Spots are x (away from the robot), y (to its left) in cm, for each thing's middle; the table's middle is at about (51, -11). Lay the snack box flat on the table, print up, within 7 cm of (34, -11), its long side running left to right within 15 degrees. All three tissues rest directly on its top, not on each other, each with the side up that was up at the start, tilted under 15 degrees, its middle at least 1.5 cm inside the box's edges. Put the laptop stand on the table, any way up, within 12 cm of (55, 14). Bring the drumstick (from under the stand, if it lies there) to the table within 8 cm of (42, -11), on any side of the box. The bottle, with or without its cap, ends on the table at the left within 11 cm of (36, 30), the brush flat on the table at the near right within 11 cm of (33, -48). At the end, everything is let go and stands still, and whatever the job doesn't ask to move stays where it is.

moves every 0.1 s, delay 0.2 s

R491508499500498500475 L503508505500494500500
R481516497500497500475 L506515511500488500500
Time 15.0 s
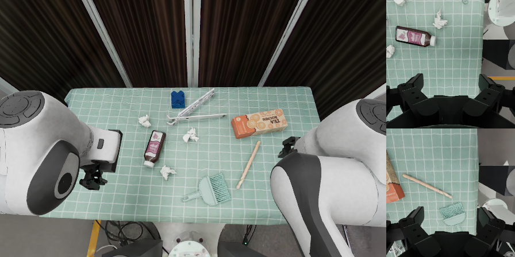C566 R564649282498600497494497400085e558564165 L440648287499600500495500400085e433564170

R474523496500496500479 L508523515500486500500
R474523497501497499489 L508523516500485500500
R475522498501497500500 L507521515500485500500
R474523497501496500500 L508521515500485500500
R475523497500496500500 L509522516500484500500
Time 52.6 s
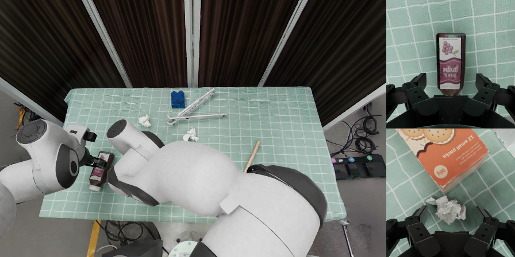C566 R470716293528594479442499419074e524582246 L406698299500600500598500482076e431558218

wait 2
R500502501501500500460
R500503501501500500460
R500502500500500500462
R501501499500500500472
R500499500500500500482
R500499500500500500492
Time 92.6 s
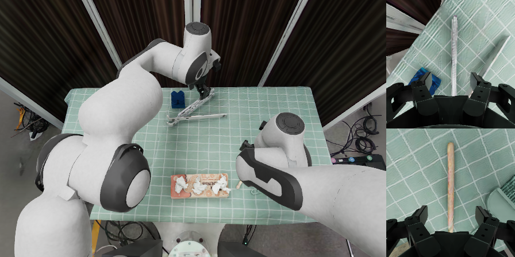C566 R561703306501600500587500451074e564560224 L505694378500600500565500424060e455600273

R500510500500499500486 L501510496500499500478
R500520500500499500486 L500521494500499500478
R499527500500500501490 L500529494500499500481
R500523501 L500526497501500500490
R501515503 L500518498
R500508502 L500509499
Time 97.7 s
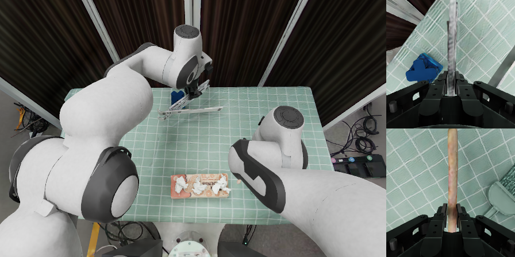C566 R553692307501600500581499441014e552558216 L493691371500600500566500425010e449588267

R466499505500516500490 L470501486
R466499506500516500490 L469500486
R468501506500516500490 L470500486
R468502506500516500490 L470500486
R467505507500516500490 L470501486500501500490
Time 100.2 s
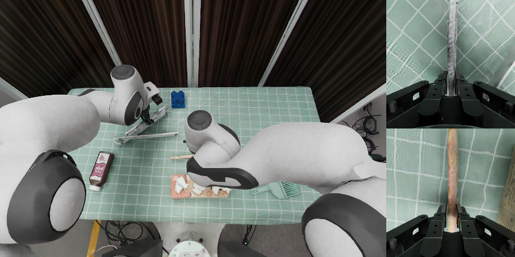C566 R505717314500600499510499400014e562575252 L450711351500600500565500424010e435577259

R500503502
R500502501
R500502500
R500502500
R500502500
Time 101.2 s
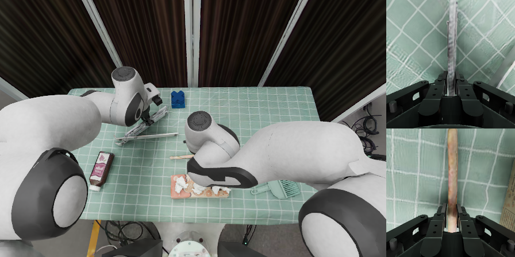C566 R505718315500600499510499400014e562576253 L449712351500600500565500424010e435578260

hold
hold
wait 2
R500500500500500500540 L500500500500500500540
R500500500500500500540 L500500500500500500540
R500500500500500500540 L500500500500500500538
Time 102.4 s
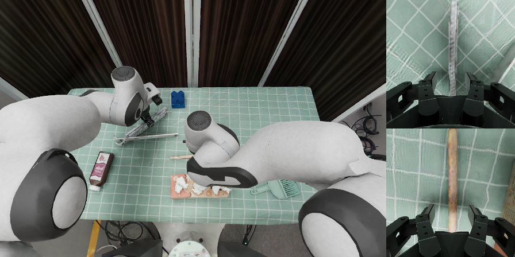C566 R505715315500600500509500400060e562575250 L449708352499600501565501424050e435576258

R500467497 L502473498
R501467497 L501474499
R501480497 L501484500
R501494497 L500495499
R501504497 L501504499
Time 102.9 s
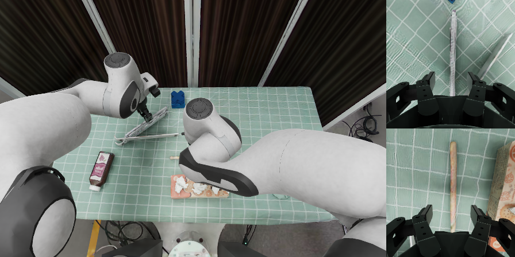C566 R505698315501600500509500400060e562567241 L449694352499600501565501424050e435571251

R501502499 L501503501
hold
hold
hold
hold
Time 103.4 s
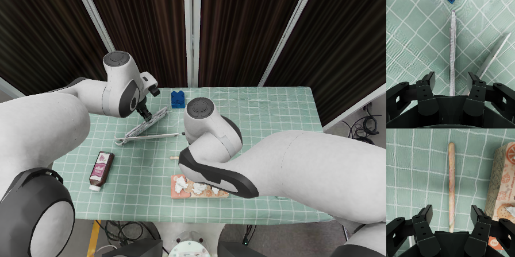C566 R505699315500600499509499400060e561567239 L449695351499600501565501424050e435571251

hold
hold
hold
hold
hold
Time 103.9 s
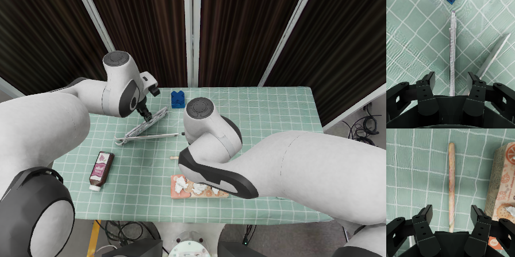C566 R505699315500600499509499400060e561567239 L450695352500600500565501424050e435571251

hold
hold
hold
hold
hold
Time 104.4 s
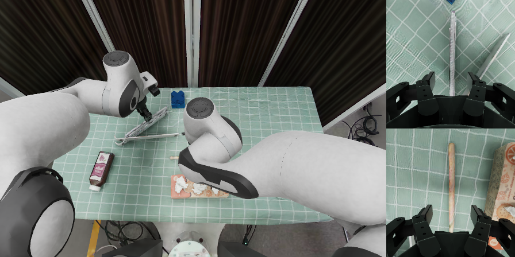C566 R505699315500600499509499400060e561567239 L450695352500600500565500424050e435571251

hold
hold
hold
hold
hold
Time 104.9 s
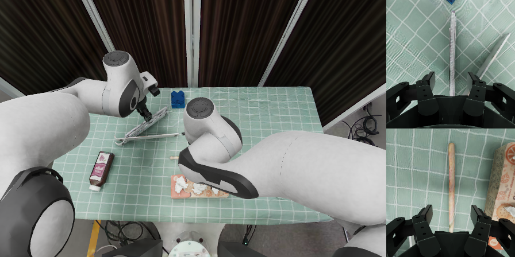C566 R505699315500600499509499400060e561567239 L450695352500600500565500424050e435571251

done
